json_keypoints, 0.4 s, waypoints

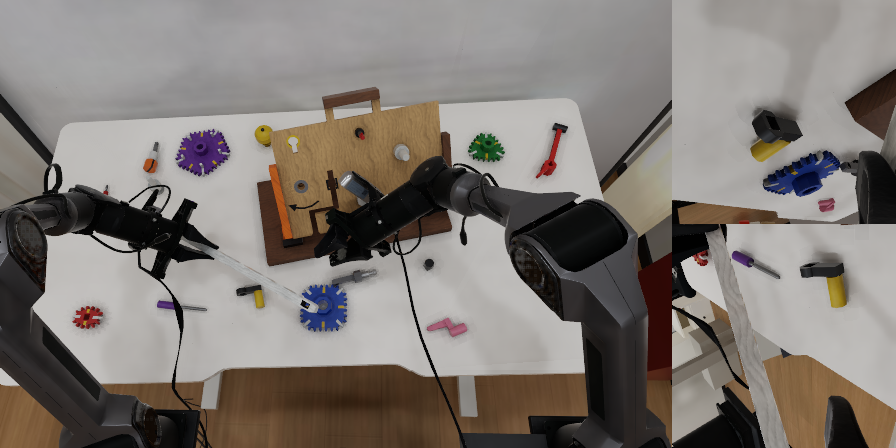R 291 52 141, -28 77 -58, -10 -62 -78, 30. L 318 280 91, -2 -64 -77, 86 -41 32, 14. Camera 14 -10 873, 41 6 -91, 2 -100 -6
{"right": {"points": [325.1, -39.8, 209.9, 293.5, 67.6, 160.1, 288.5, 36.7, 121.5]}, "left": {"points": [320.0, 356.3, 183.4, 332.4, 272.8, 96.5, 303.6, 286.5, 85.7]}}

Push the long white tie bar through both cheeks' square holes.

{"right": {"points": [293.5, -161.5, 196.8, 277.8, -62.5, 126.4, 252.8, -96.8, 101.1]}, "left": {"points": [317.2, 437.6, 180.1, 332.1, 386.3, 72.2, 312.3, 387.8, 70.6]}}
